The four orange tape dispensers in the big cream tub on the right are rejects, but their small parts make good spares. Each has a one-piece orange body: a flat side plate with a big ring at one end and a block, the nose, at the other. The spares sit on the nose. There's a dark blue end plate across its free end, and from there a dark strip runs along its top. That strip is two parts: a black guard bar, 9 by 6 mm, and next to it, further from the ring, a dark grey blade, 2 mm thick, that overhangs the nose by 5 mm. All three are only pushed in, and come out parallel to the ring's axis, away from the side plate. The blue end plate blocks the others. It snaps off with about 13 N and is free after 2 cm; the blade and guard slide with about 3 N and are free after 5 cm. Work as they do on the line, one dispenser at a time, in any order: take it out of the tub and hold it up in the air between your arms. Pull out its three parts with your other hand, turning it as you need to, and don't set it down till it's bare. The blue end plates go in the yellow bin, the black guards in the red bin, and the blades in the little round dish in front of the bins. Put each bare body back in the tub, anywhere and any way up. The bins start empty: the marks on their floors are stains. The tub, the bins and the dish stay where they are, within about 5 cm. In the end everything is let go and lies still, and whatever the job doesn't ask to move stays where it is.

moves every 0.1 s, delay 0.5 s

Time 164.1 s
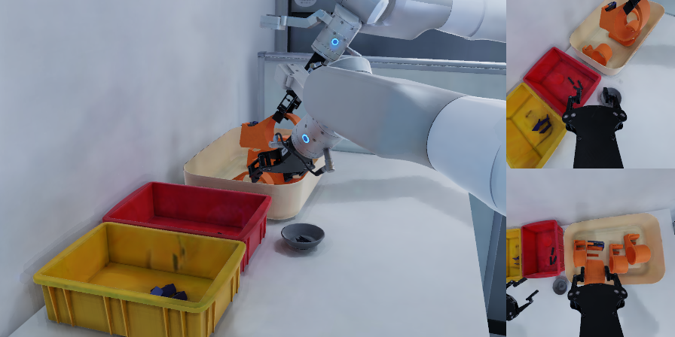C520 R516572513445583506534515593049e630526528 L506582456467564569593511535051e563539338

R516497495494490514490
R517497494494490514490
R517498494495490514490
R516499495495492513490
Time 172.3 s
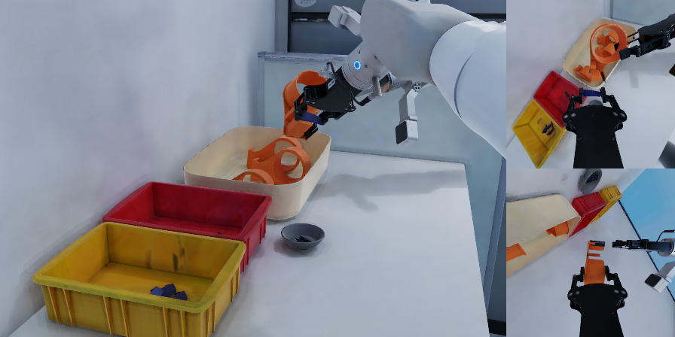C520 R533561503414518453530444423050e668528537 L521564470460564566592522533040e557529348

L477515474501489497490
L478514475501490497490
L478514474501490497490
L477513474501489498490
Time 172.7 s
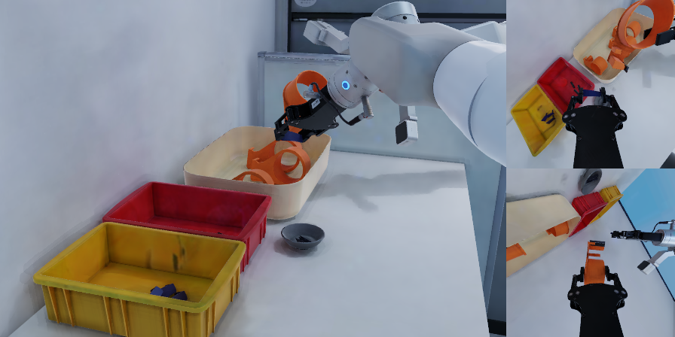C520 R533561503414518453530444423050e668528537 L512568461454564561587518546040e559532343

L478514474501490497490
L479514475502490497490
L477514474502489497490
L478515474501490497490
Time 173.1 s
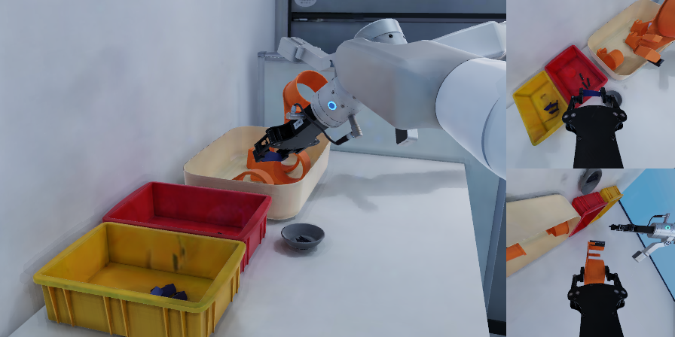C520 R533561503414518453530444423050e668528537 L503574451448565555580514559040e560534338

L478514474501490497490
L478515474501489497490e505510497
L478516474501489498490e505511499
L480519476501490497490
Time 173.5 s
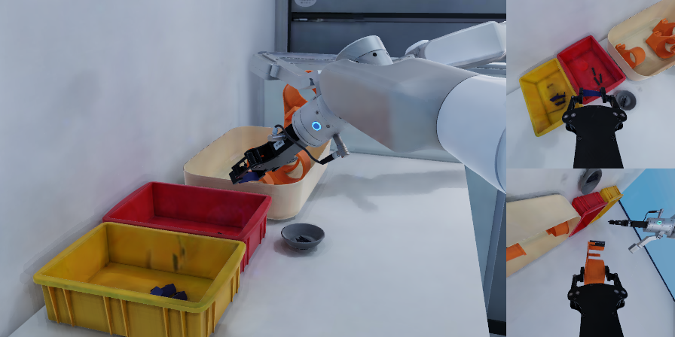C520 R533561503414518453530444423050e668528537 L495578442443566549572511569040e562535335

L481520478501490497490
L481522479502490497490
L483524481502490497490
L484526481501490497490
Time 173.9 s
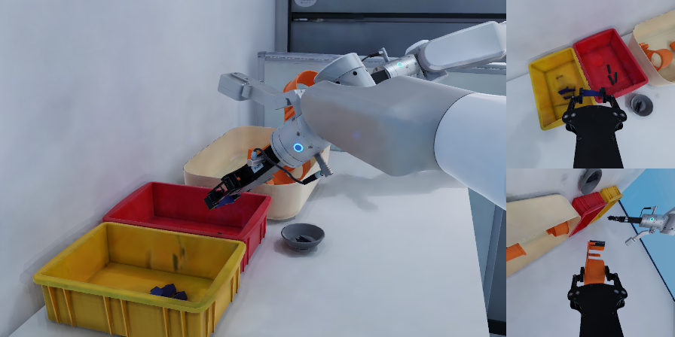C520 R533561503414518453530444423050e668528537 L485584430438567540559507580040e564538334

L485526482501490497490
L485526482501491497490
L486526483501492498490
L489520487501495499490
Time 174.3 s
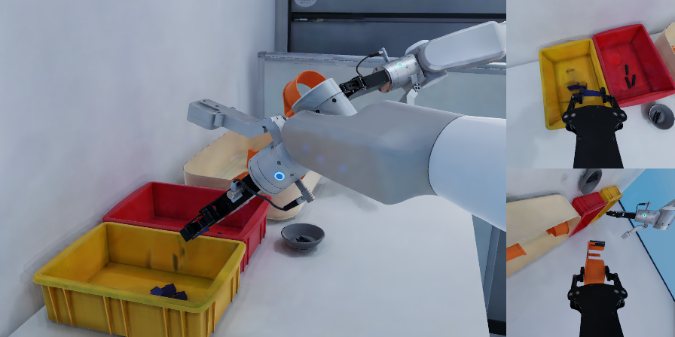C520 R533561503414518453530444423050e668528537 L477591422435568533549504587040e565541334

L492515490
L495509495500500499514
L499506499499500499511
L501502502499500500509
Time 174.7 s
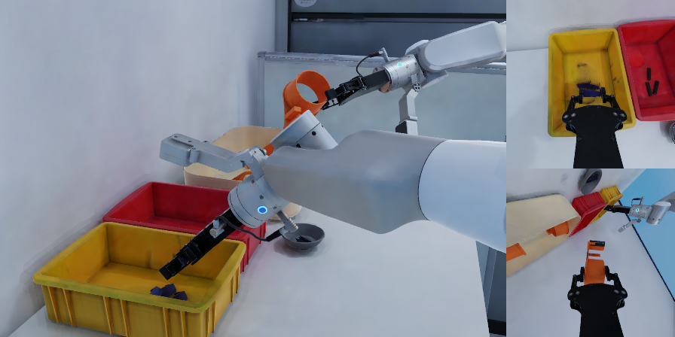C520 R533561503414518453530444423050e668528537 L470601414433570526537501593040e565544337

L501499501
L503492504500503501500
L505485506499505501500
L513471514498509502500
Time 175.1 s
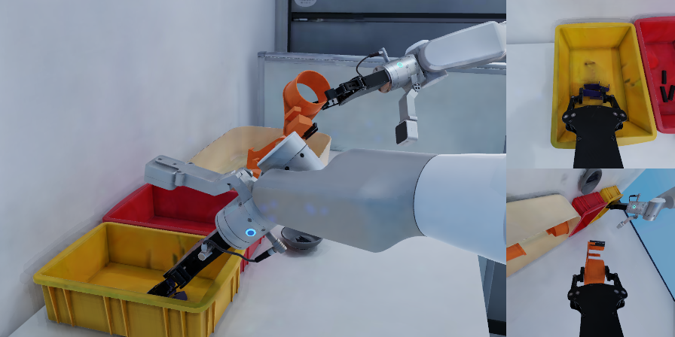C520 R533561503414518453530444423050e668528537 L467606411434571524533500594049e565545337

L520460522497513504500e501493489
L523463526497514505463e502495491
L524471526498512504463
L525481526498511503474
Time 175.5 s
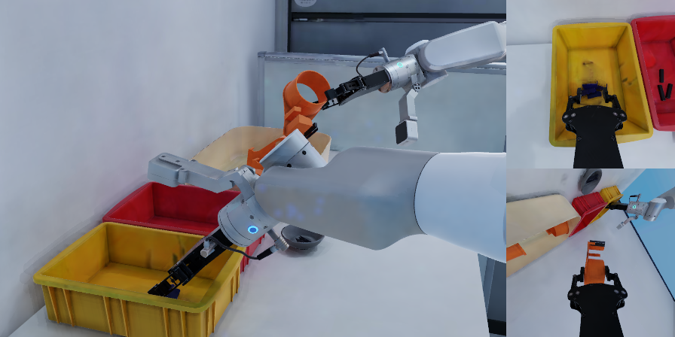C520 R533561503414518453530444423050e668528537 L469603412434571525537501593050e565544336

L524484525498511503492
L526491524498510502500
L526494525498510503500
L526498526498510503500
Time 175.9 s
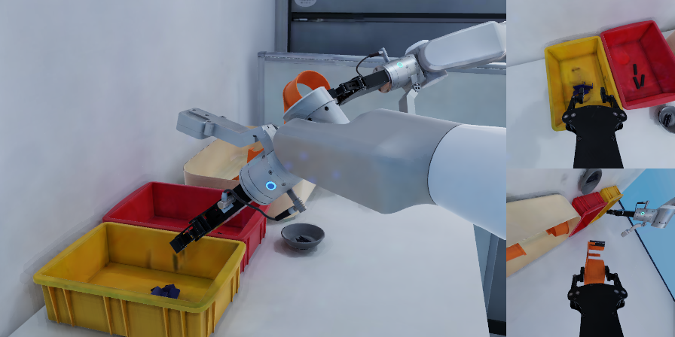C520 R533561503414518453530444423050e668528537 L478590422436569534552506585021e565541334

L527499527498510502500
L528498527498509502500
L528498528498509503500
L527498528498510503500
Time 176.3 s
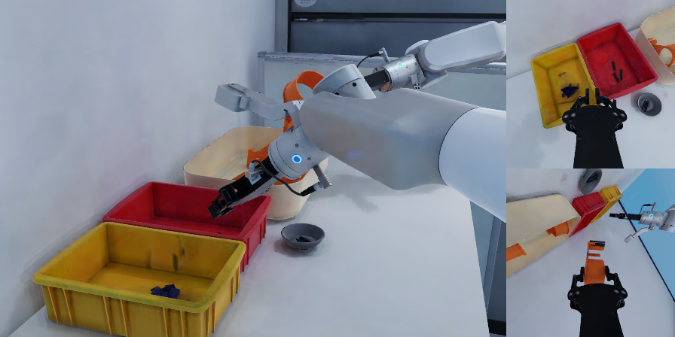C520 R533561503414518453530444423050e668528537 L488585431438567541563511577013e565541333

L527498527498510502500
L527495527498509502500e498506512
L527493528498510503500e497506514
L526491529498510502500
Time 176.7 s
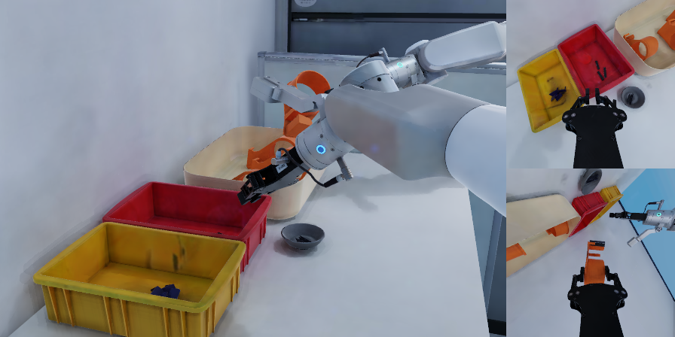C520 R533561503414518453530444423050e668528537 L497585440441566547571515569013e564541335

L525490528498509502500
L523486529499509503500
L522485528498510503500
L521483527498510503500
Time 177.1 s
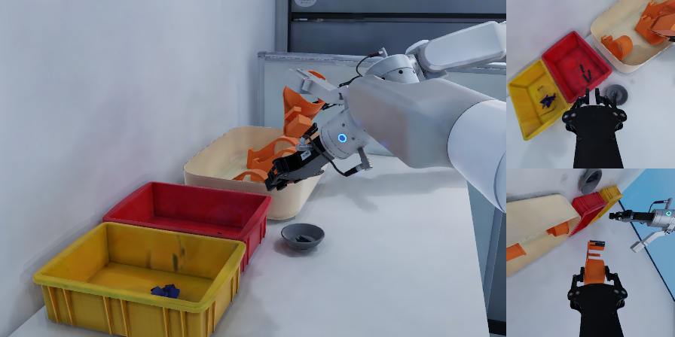C520 R533561503414518453530444423050e668528537 L508583451445566552579519558013e563542339

L519482525499509503500
L512488516499506502500
L517483523498508502500e491481516
L525476534497512503500e488474525
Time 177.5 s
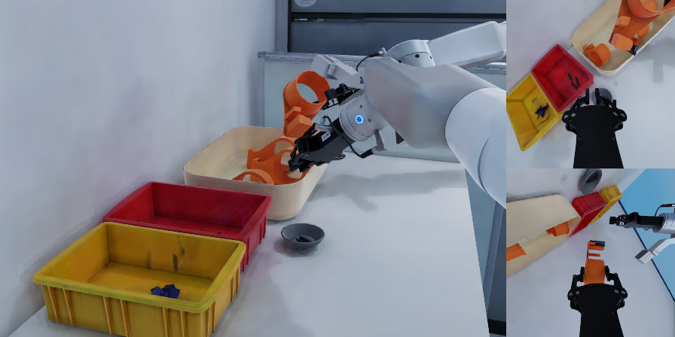C520 R533561503414518453530444423050e668528537 L518579461450565557585523547013e561542345

L517479525499508504500
L504492508500502502500
hold
hold
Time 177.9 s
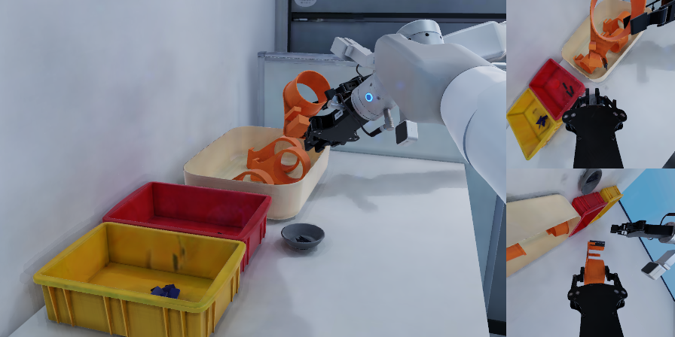C520 R533561503414518453530444423050e668528537 L526573471456566561590526535013e559537351

hold
hold
L498505504
L496508509500501499500
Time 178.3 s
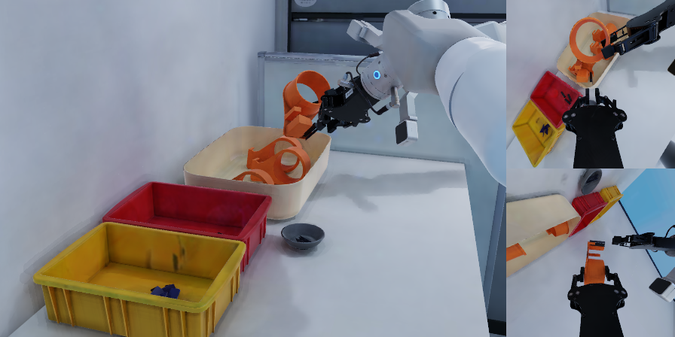C520 R533561503414518453530444423050e668528537 L530567477459565564591530529013e556533356

L495510511
L493510510
L494509510e498493509
L495508509e498492508
L496503505500500501486
L499500502500500500486
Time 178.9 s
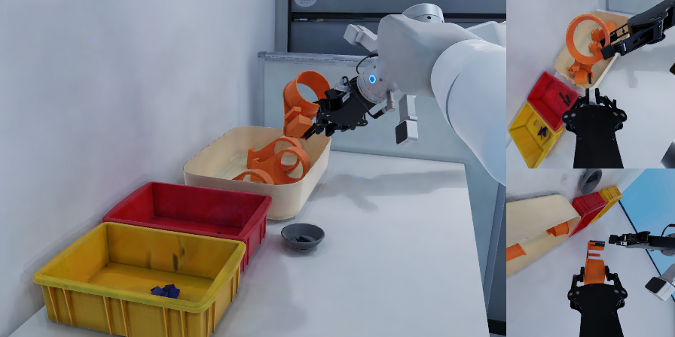C520 R533561503414518453530444423050e668528537 L529570480460565564592529528013e556532358

L500499501500500500494
hold
hold
hold
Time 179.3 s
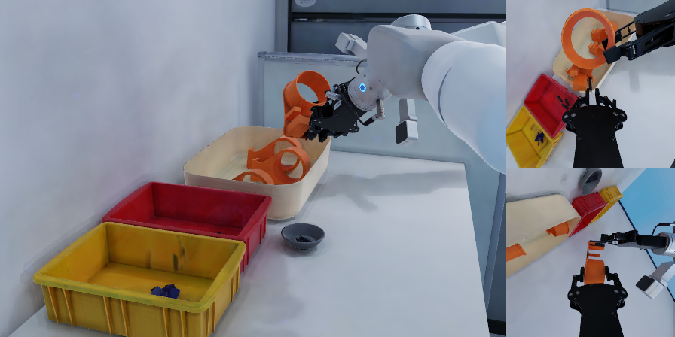C520 R533561503414518453530444423050e668528537 L527574483460566564592529528006e556531361

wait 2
L501497499
L502496497
L506490492
L509485487
L511481484
L512480483
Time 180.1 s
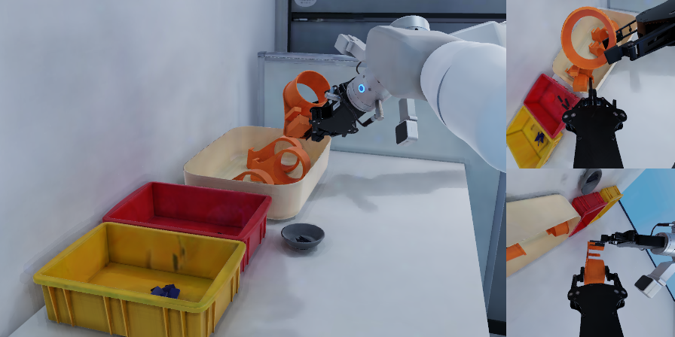C520 R533561502414518453530444423050e668528537 L527574483460566564591529528001e556531360

L510483486e499487485
L507487489e499485487
L500494492
L499499496
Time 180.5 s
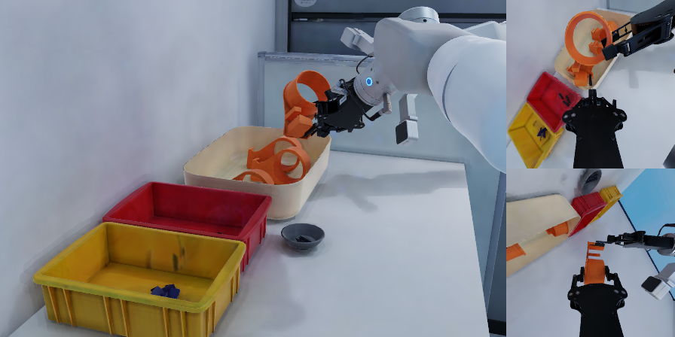C520 R533561502414518453531444423050e668528537 L529570479460566563591529528001e556530358

L499502498
L498501498
L498501498
L498501498
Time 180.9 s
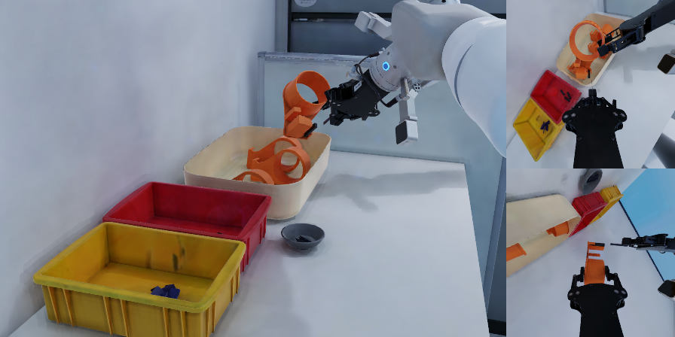C520 R533561503414518453530444423050e668528537 L533563474460565564592529528001e555526353

L499501499
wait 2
L498507497
L497513495
L495523492
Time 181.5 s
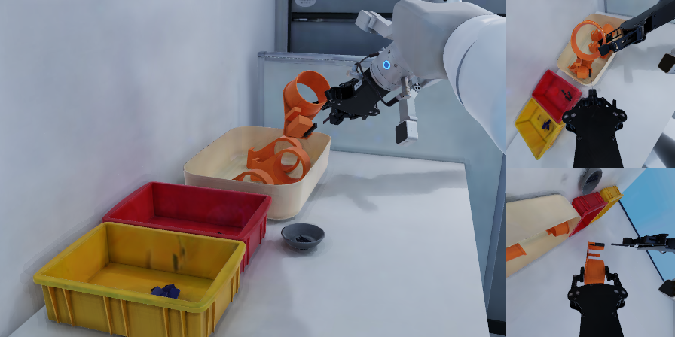C520 R533561503414518453530444423050e668528537 L533564474460565564592529528001e555526352

L495528491500500498499
L494533488
L492532488
L493533488499499498499
L493532488
L493532488
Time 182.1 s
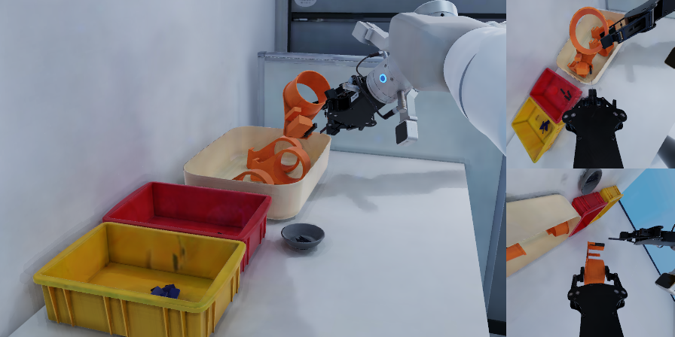C520 R533561503414518453530444423050e668528537 L531569472460565565592528528001e556528350

L493533488500499499499
L493533488500499498499
L493533488
L493532488500499498499
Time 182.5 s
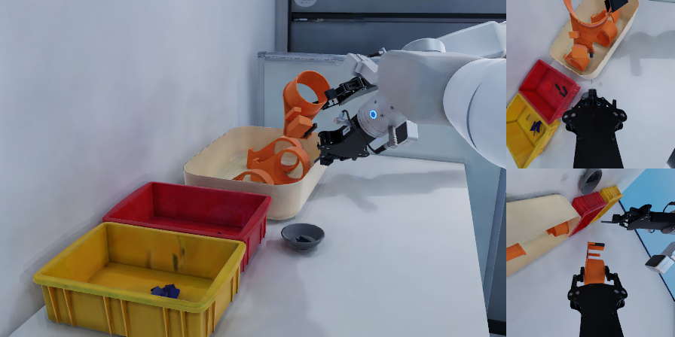C520 R533561503414518453530444423050e668528537 L528583467461566564592526529001e558532345

L493531487
L493525488
L495519490
L496513493
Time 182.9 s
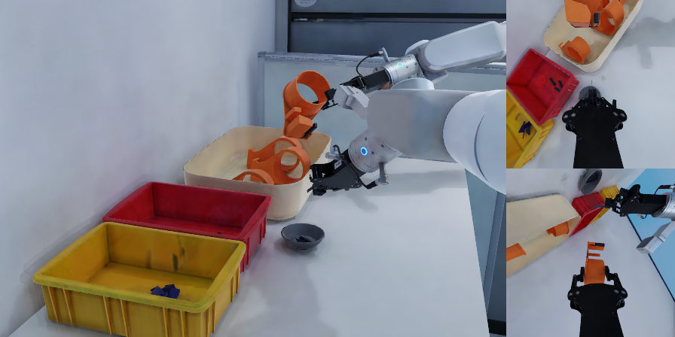C520 R533561503414518453530444423050e668528537 L525595463462566564592525530001e559535343

L496510494
L498507496499500500514
L500505498499500500511
L501501500500500500508
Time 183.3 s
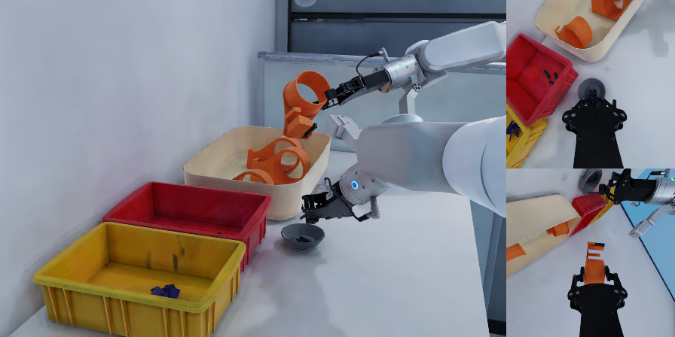C520 R533561503414518453530444423050e668528537 L523604459462567564592523530001e561537341

L501500500
L501497502499502502500
L501495503498504504500
L503489507496508507500
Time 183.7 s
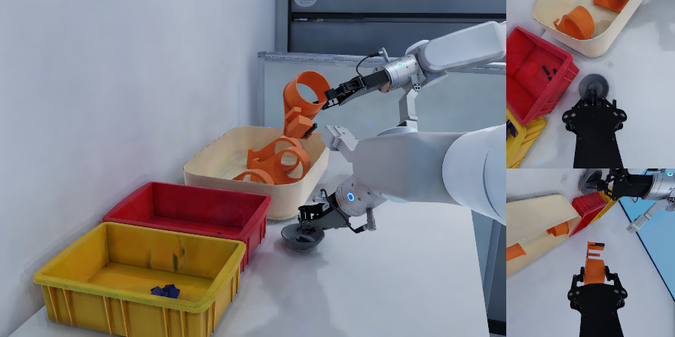C520 R533561503414518453530444423050e668528537 L521607457462567564592523530010e561538340

L504485510494511510500
L504481512493512512500e494489507
L505480512493513513500e494488508
L506480513493513513500
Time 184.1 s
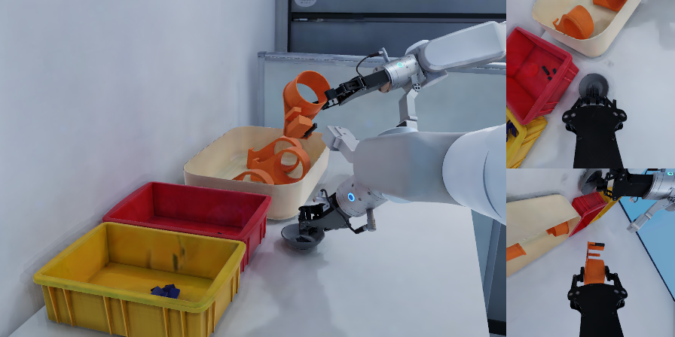C520 R533561503414518453530444423050e668528537 L521607457462567564592526528011e561537341

L505480512492513513500
L505480512492513513508
L504479512493513513508
L504480511493513513505
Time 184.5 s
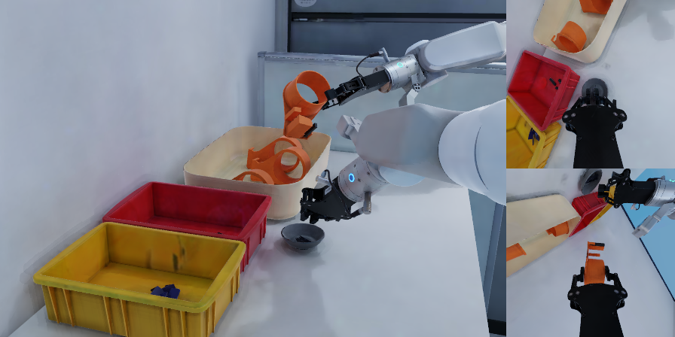C520 R533561503414518453530444423050e668528537 L522602460462567564591540512011e559533343

L504480511493513513500
L504480511492513513500
L504479512492513514500
L504479512493513514500
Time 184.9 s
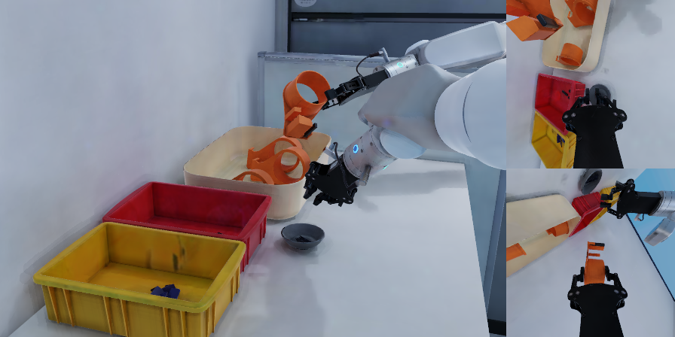C520 R533561503414518453530444423050e668528537 L525593465462567564581558488017e556524347

L505480511493513513500
L505480511493513513500
L504479512493514513500
L504480511492514513500
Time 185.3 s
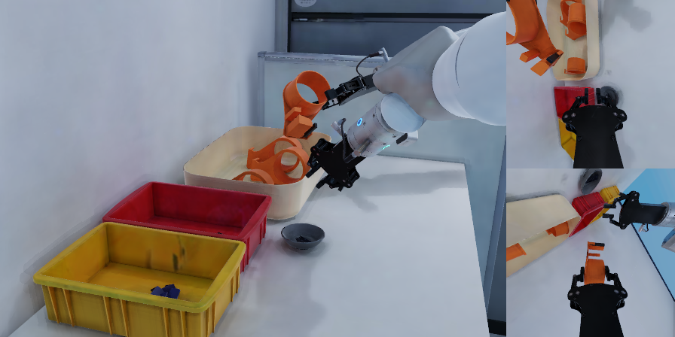C520 R533561503414518453530444423050e668528537 L526586469461567563565569468018e555515352

L503479511492513514500
L504479511493512514500e504480511
L504480511493513514500e504481510
L505482511493513512500
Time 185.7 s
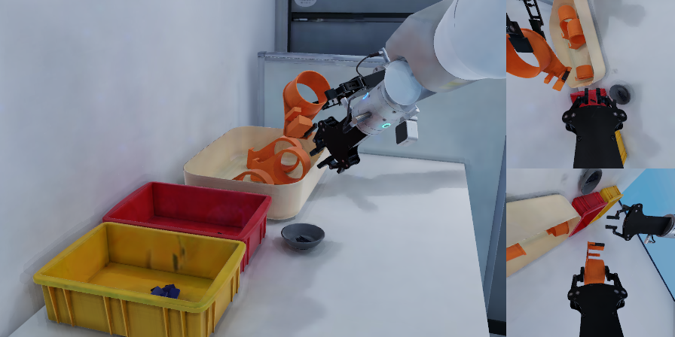C520 R533561503414518453530444423050e668528537 L528579473461566564544574450018e555505356

L503482510493511512500
L501486508495508509500
L502490506497506506500
L500495502499503503500
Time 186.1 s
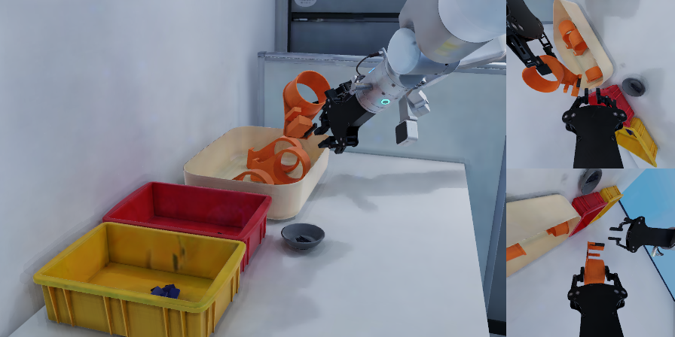C520 R533561503414518453530444423050e668528537 L530571477460566564519574436018e556496361

L501498501
hold
hold
hold
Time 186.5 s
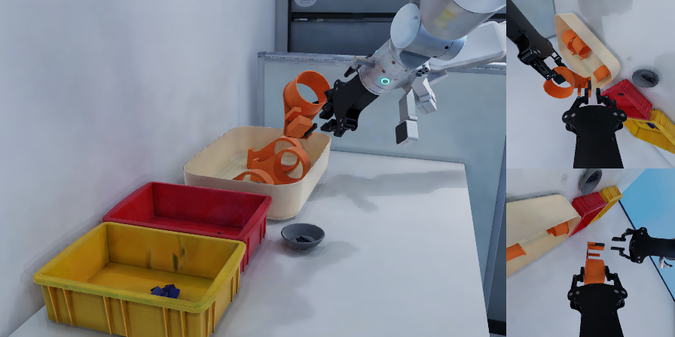C520 R533561503414518453530444423050e668528537 L531566480460565564503571430018e558490364

hold
L497504505
L494508509
L494512511
L495513512
L495512511
L496511510
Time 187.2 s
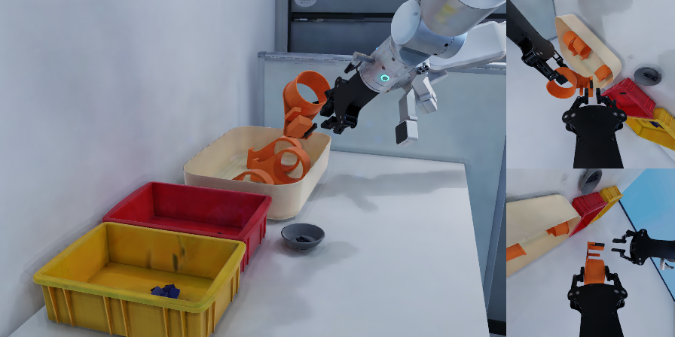C520 R533561503414518453530444423050e668528537 L530565481460565565500571429018e558490365

L498507506500500499482
L500504502500500499482
L501501501500500500491
L501501501500500500492
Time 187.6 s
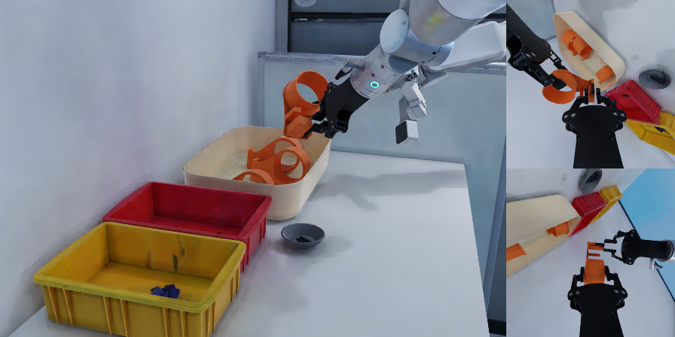C520 R533561503414518453530444423050e668528537 L528569484460565565500571429018e557492369

L501501501500500500492
L501501501500500500492
L504495495
L507490490
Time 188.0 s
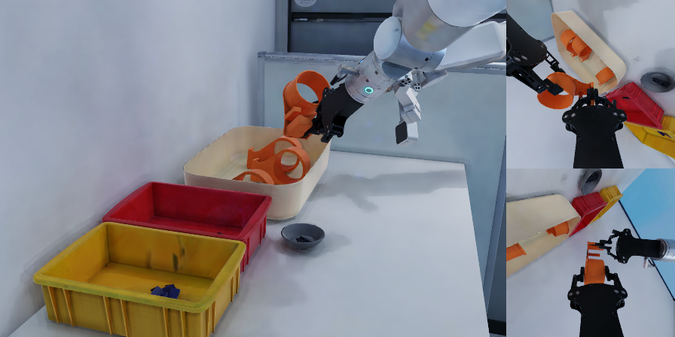C520 R533561503414518453530444423050e668528537 L527571486460565565500571429008e557493371

L512482484
R499501502 L514477480
L513479482
L510483486
L504490492
R500499498 L500495496
